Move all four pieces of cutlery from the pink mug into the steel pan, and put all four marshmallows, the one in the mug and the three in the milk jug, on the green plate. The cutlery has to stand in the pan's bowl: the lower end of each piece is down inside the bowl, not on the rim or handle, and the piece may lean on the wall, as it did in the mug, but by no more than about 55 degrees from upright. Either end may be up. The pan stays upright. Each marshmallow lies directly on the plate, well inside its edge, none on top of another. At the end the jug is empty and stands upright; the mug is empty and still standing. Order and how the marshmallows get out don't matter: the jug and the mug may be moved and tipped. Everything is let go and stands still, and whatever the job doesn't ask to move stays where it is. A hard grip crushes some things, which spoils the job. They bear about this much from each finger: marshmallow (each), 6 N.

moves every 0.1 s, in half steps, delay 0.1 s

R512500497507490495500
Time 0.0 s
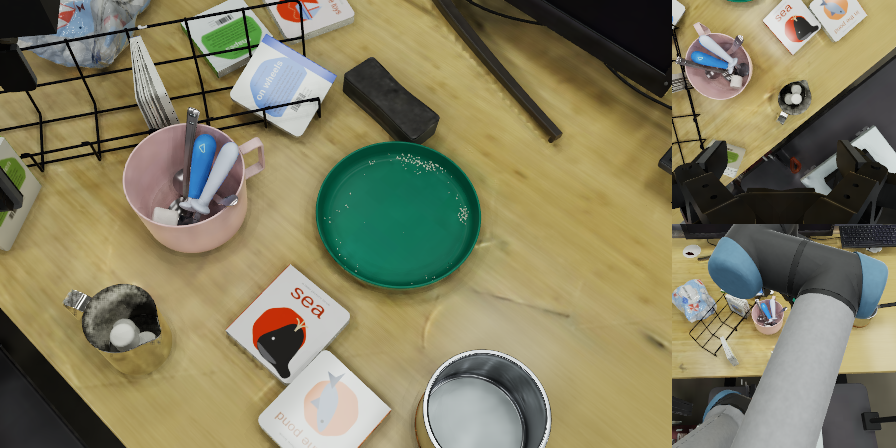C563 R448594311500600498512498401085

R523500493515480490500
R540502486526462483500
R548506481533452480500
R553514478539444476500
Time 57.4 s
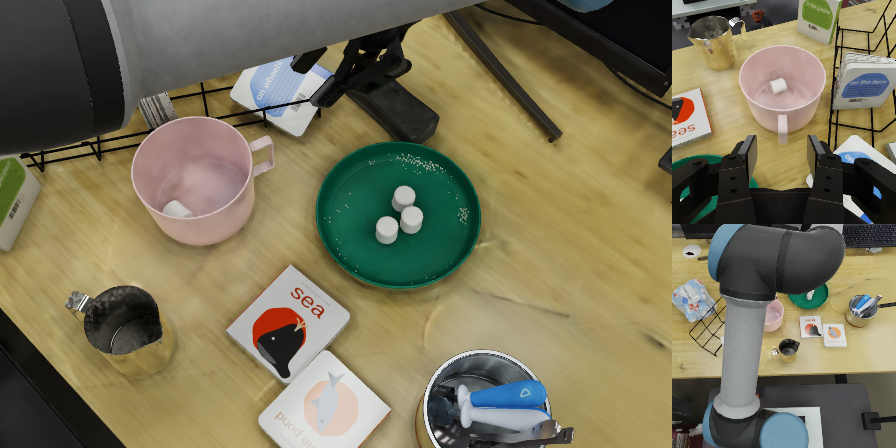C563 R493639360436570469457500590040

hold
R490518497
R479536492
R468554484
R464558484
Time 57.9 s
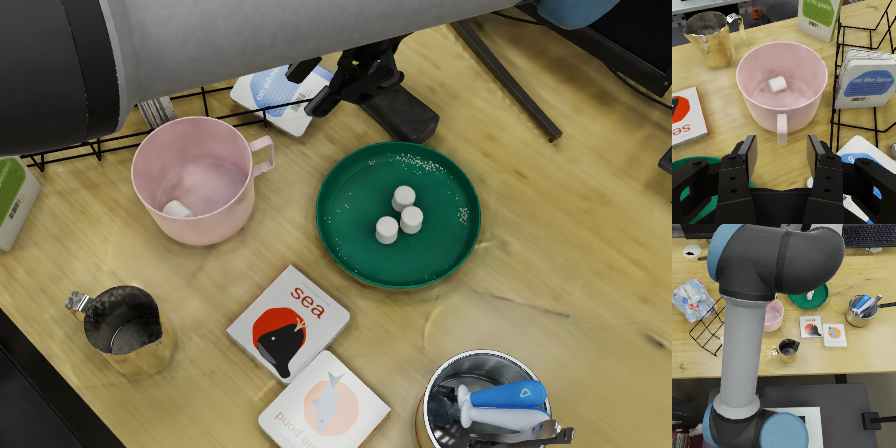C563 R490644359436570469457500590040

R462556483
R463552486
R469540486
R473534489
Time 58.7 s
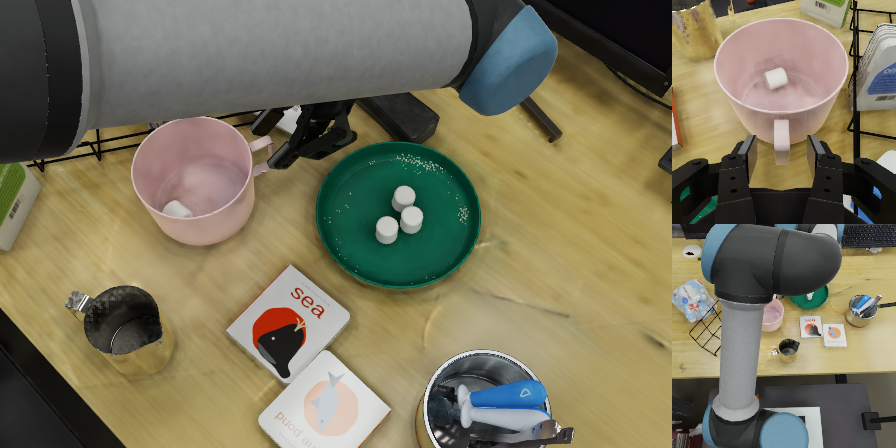C563 R480660354436570469457500590040

R500494502500500498460
R498494502500500500475
R498494502500500500488
R500496500500500500488
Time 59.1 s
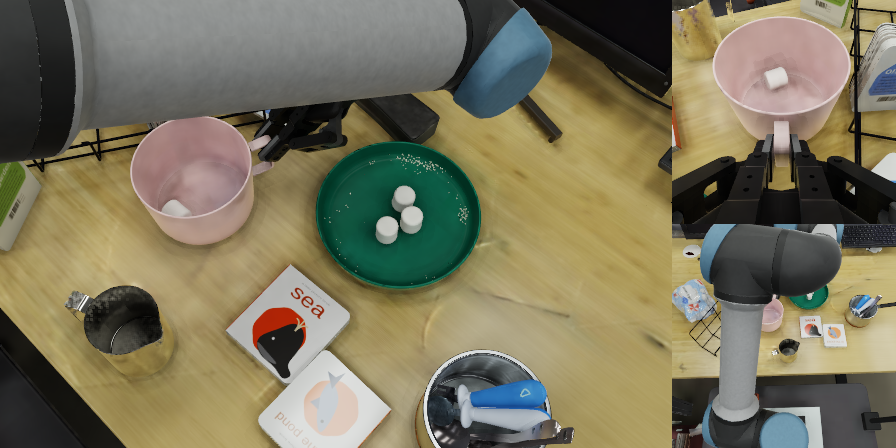C563 R480659354436570469457500590012

R500498500500500498488
hold
hold
hold
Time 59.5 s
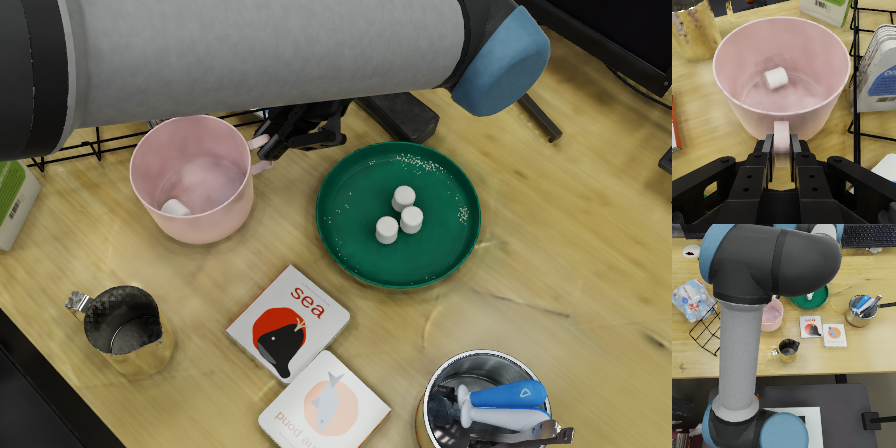C563 R480659354436571469457500590012

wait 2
R502472500502498500490
R504442500
R521410506514490487490
R539400513525482477490
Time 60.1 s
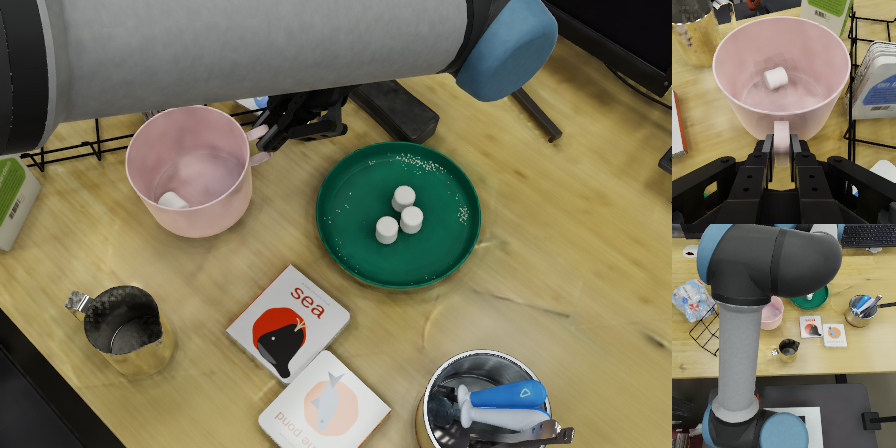C563 R480651355438572470455499590012

R558402521538472466490
R564412523543468463490
R568430524545466461490
R568440522545466461490
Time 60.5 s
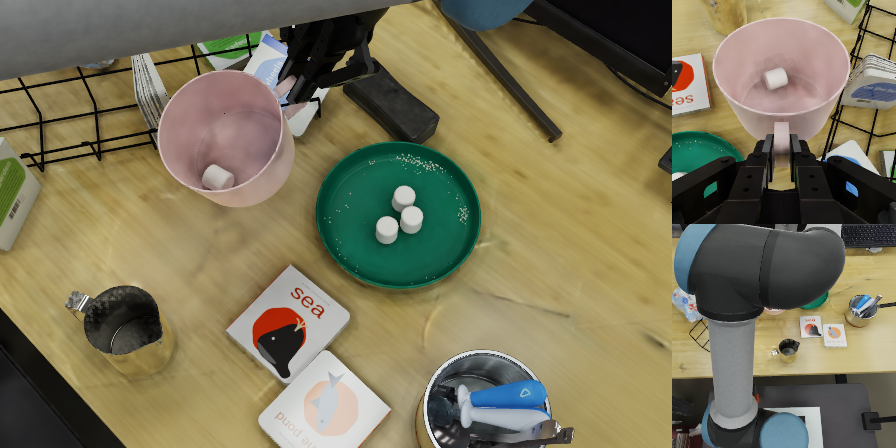C563 R491634359461590481438490578012

R570458524543466461490
R570466524545466459490
R570480524545466459490
R568484522545466459490
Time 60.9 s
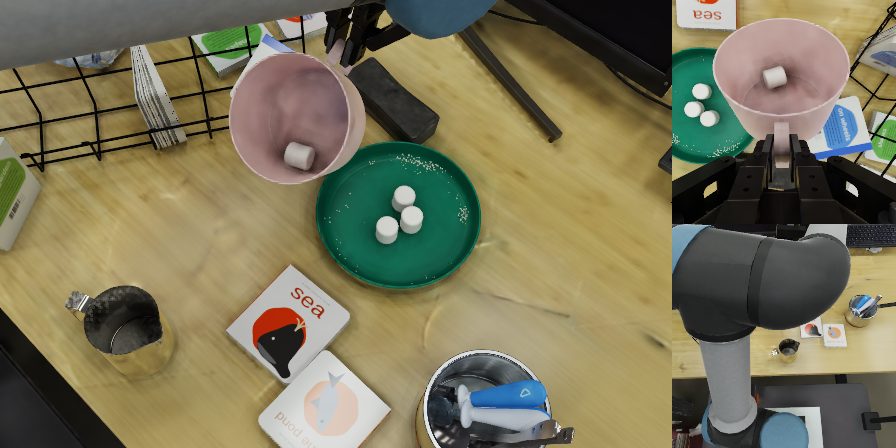C563 R504628363488599503420488559012

R568494524545466461490
R568498524545466461490
R558504521538470466490
R547504515531476471490
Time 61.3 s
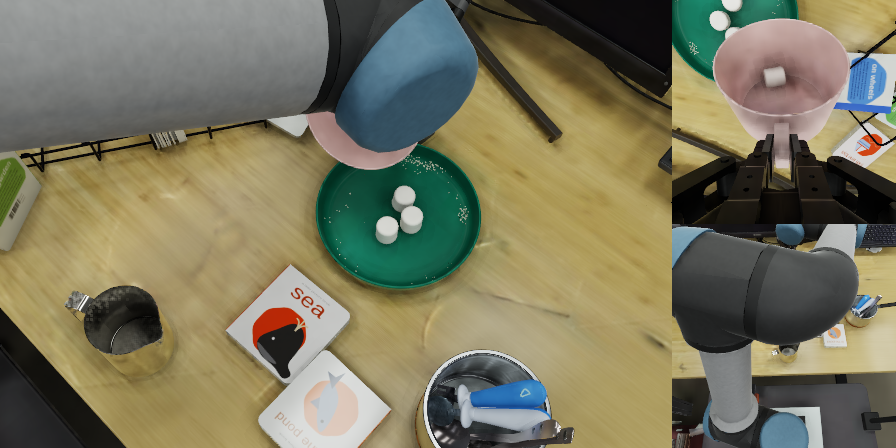C563 R516627368509595530408496538012

R525502509516488486490
R512502503507496495490
R500504500
R500506498
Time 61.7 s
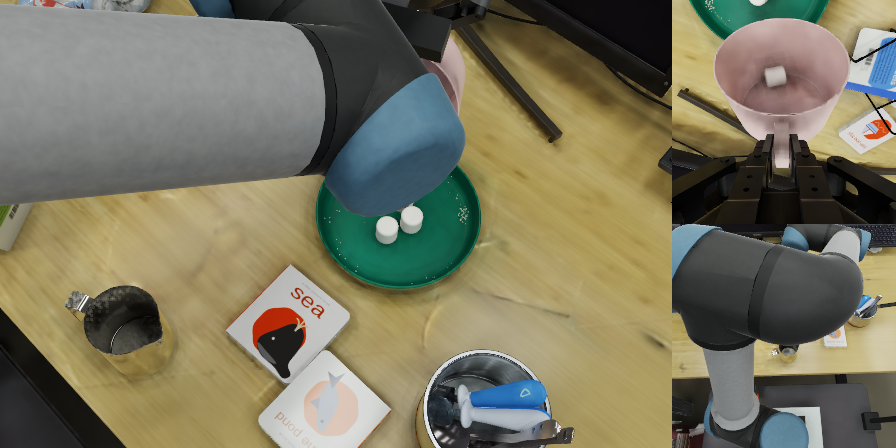C563 R519627369513592537406500533012

R500506498
R500504498
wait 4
R497504488511500495490
R493506473523500493490
R485506454538500486490
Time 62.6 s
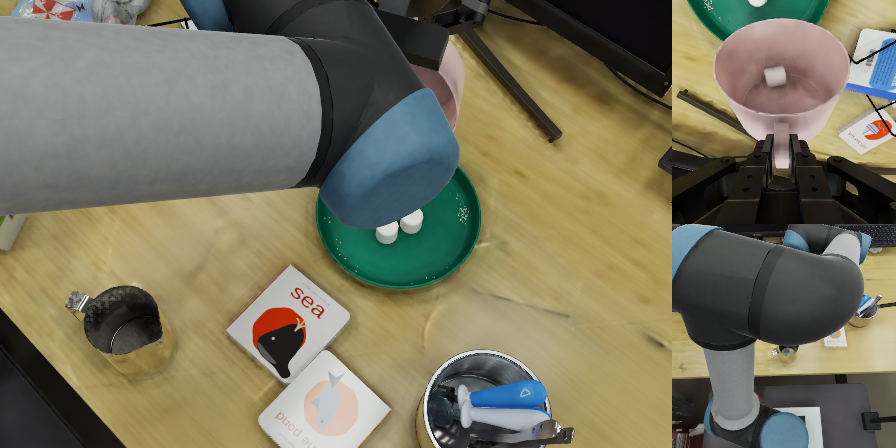C563 R518628367515589542406500533012

R482504446544500485490
R482506448542500483490
R485506456538500486490
R490504469527500489490
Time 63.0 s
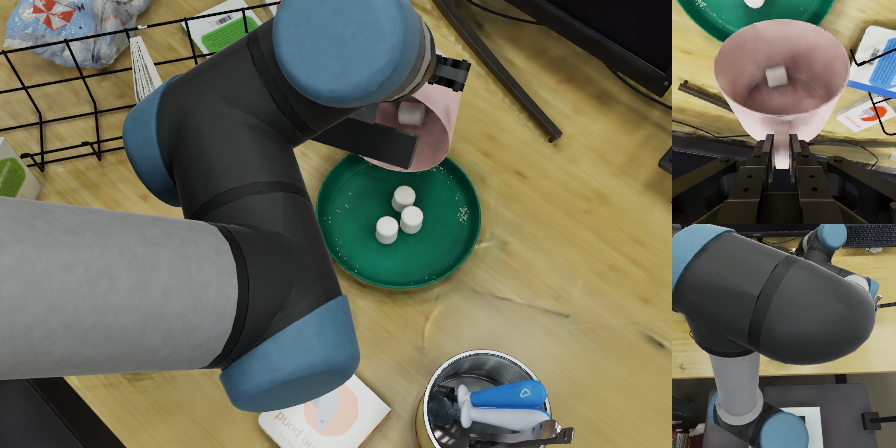C563 R515630358522574564406500533012

R491502475523500493490
R492504479517500492490
R492508479519500494490
R494508479517500494490
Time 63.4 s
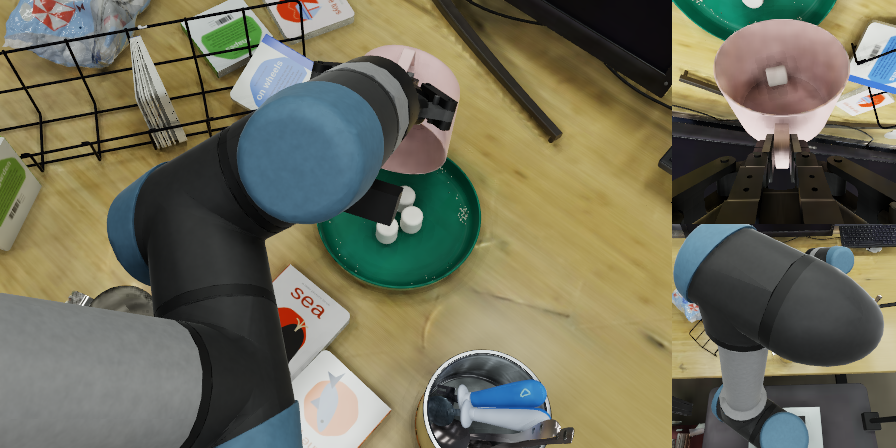C563 R514631354525565572406500533012

R494510479519500494490
R492510479517500492490
R492512479519500494490
R492510481517500494490
